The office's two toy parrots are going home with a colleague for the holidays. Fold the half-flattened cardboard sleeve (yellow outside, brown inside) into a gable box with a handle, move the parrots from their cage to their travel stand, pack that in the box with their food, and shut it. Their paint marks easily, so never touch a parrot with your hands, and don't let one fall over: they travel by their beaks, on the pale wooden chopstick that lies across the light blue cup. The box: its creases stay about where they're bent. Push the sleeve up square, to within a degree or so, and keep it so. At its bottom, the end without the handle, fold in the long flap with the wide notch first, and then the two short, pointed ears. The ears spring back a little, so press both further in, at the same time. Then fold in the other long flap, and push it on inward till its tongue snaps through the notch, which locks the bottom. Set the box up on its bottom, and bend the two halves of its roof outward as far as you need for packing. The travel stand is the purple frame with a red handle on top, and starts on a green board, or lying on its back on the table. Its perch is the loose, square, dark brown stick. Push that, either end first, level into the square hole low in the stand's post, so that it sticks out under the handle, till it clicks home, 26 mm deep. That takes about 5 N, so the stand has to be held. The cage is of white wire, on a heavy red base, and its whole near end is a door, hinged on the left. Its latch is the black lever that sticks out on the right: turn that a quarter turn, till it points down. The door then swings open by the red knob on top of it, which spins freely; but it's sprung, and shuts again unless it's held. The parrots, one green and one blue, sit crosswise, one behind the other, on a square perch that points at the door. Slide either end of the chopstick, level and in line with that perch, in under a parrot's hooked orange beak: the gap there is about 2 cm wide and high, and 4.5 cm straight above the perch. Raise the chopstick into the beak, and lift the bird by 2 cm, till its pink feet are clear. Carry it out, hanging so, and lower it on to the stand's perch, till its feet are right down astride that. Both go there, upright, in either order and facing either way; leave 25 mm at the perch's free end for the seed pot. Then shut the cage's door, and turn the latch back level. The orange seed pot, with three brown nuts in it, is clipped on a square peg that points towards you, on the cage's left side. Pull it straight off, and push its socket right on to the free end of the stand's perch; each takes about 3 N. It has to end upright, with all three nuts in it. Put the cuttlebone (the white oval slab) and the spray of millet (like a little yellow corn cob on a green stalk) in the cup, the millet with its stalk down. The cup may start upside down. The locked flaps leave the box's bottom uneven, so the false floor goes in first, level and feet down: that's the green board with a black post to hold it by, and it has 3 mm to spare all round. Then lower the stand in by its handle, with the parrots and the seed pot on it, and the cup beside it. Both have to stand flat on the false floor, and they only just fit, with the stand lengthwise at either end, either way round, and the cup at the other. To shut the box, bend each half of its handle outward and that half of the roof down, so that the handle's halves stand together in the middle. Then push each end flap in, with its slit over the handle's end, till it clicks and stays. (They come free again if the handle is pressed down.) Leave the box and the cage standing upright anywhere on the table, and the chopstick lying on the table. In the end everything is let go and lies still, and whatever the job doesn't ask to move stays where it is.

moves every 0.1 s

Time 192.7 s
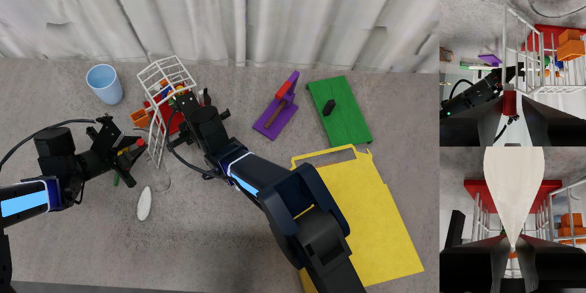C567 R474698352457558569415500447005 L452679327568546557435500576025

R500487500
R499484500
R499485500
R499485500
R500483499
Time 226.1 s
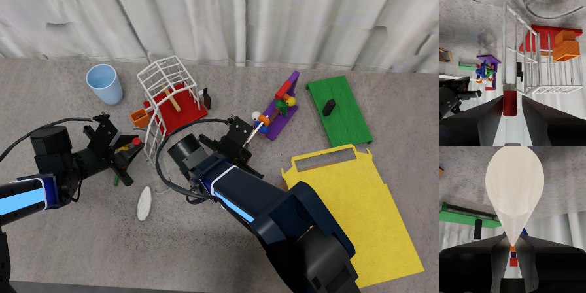C567 R512692332549558565420501560005 L450679328568546557435500576024

R504494500502501498496
R504494500502501498496
R504494500502501498496
R503493500502501498496
R503493500502501498496
R504493500502501498496
R504493500502501498496
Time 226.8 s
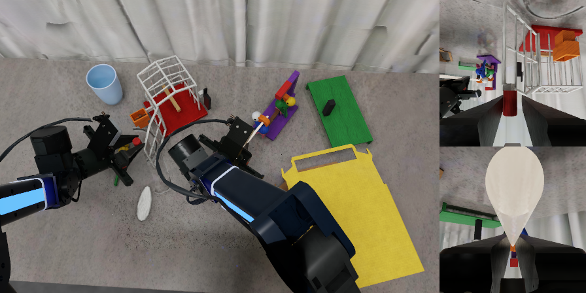C567 R512692332549558565420500560005 L450679328568546557435500576024

R503493500502501498496
R503493501502501498496
R503493501502501498496
R503493500502501498496
R503493501502501498496
R503493501502501498496
R503493501502501498496
R503493500502501498496
R503493500502501498496
R503494500
R503494500
R503494500
R503495500
R503495500
R502495500
R503495500
R508495507
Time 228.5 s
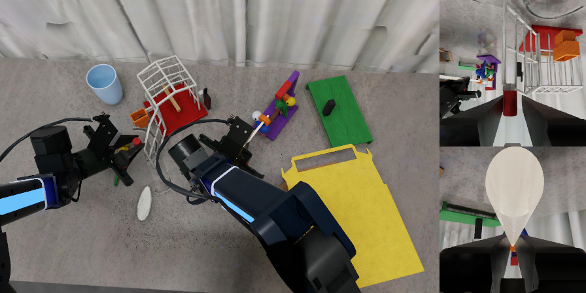C567 R512692332549558565420500560005 L450679328568546557435500576024

R513496515
R516496520
R515498519
R508500511
R506500509
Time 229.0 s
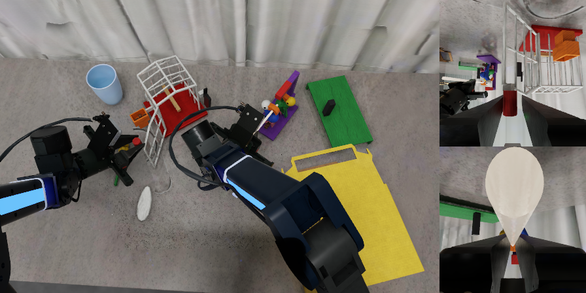C567 R518691339550557565421500561005 L450679328568546557435500576024

R506500509
R507500510
R507500508
R505499506
R504499506
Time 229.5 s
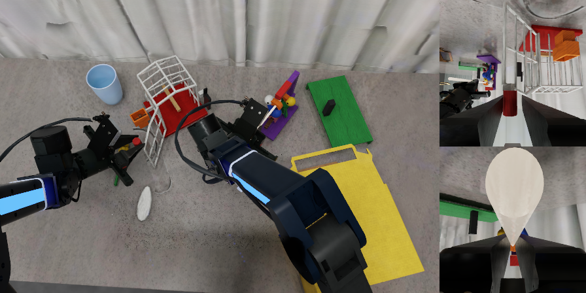C567 R520691343550557565420501561005 L450679328568546557435500576024

R505499507
R506500507
R504500504
R501499501
R500499500
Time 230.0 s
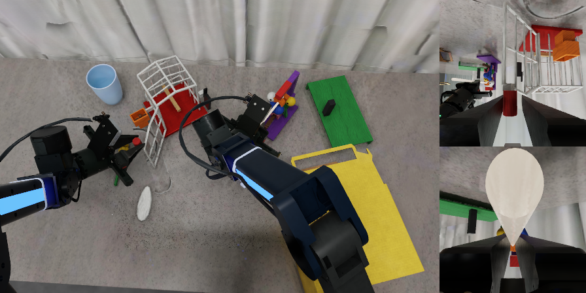C567 R522691345550557565421501561005 L450679328568546557435500576024

hold
R498502500500499501496
R497505500499499502496
R498504500
R500503499
hold
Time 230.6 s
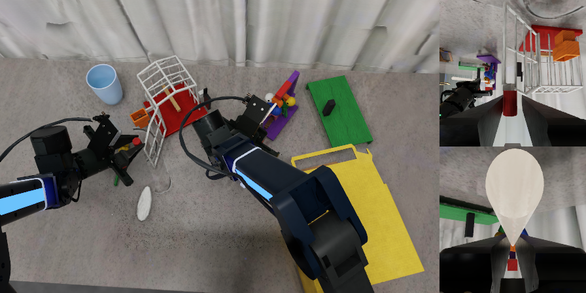C567 R521692345548558565420500560005 L450679328568546557435500576024

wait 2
R501503500
R501506500
R501508500
R500508500
R500508500
R500508500
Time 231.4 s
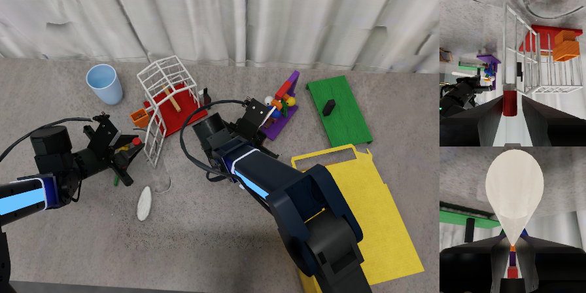C567 R521695345549558565420500560005 L450679328568546557435500576024

R500506501
R501506500
R501507500
R501507500
R501505499
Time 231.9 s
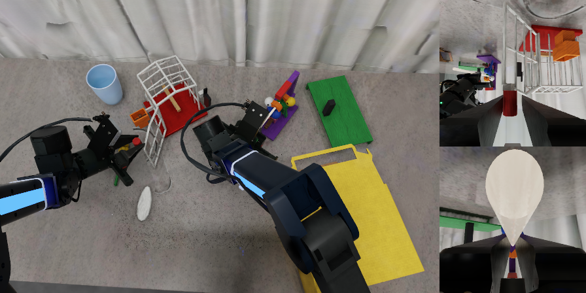C567 R521699345548558565420500560005 L450679328568546557435500576024

R501502500
hold
hold
R497500495
R493499490
R495499491
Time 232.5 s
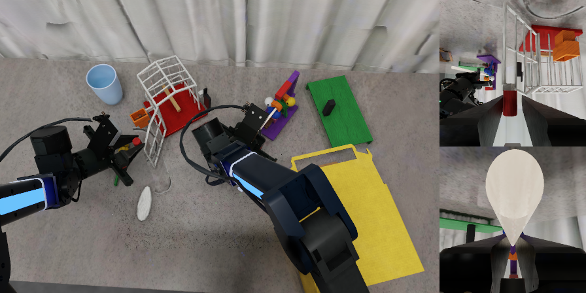C567 R520699343549559565420500560005 L450679328568546557435500576024

R494497491
R495495491
R496496491
R497497494
R497497494
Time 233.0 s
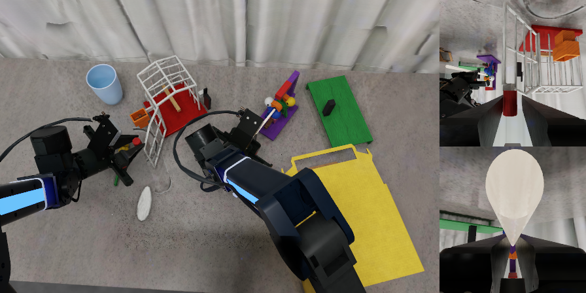C567 R517699340548559565420500560005 L450679328568546557435500576024

R497496493
R496496493
R496496493
R498497494
R500496497
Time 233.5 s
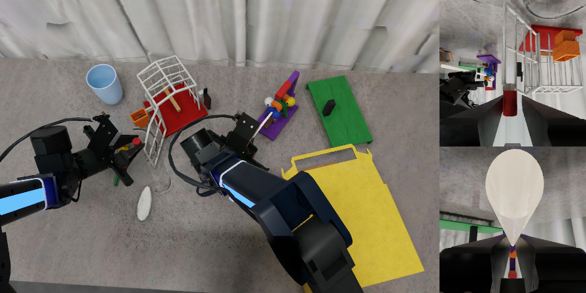C567 R515699338548559565420500560005 L450679328568546557435500576024

R500497498
R501497499
R501497499
R501497499
R501497499
R501497499
R500498499
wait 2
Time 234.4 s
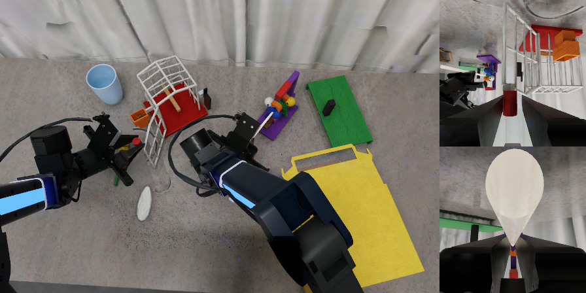C567 R516698337549558565420500560005 L450679328568546557435500576024

hold
R503486494500499500496 L500499500500501500487
R506473488 L500499500500501500487
R505470488 L500500500500501500492
R514475493500498500496 L499500500500500500494
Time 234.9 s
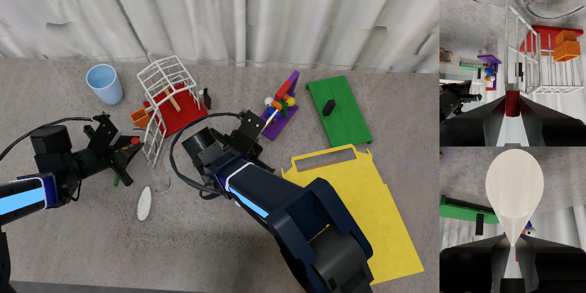C567 R518689334548558566420499560005 L450679328568547557436501577018

R525480497499497499496 L499499500500500500494
R531479502499497500496 L499499500500500500494
R521485504 L499500500500500500504
R518486502500497501496 L508500498
R521484500499496500496 L517500496
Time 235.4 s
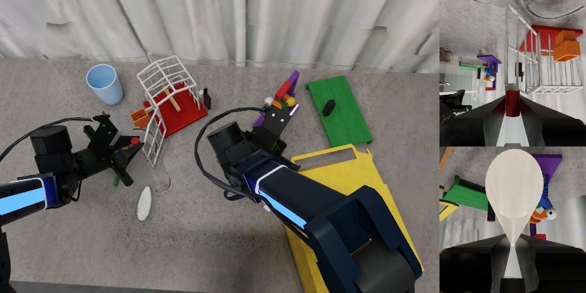C567 R530680333547558567418500558005 L451679327568547557435501576018

R527478502500496501496 L521499495
R520484504500497501496 L515499497
R520488503500496501496 L514499499500498500500
R525488502499495500496 L517500500
R531483503500496500496 L522499500
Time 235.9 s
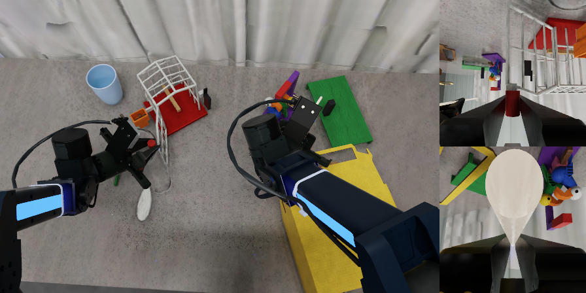C567 R543672333545558568417501555005 L461679326568547557435500576018

R521487504501497501496 L515499500
R520493504500496501496 L514499502500498500500
R527496504499495501496 L518499504
R536494505500495500496 L521499506501498500500
R523495505501496500496 L514499505
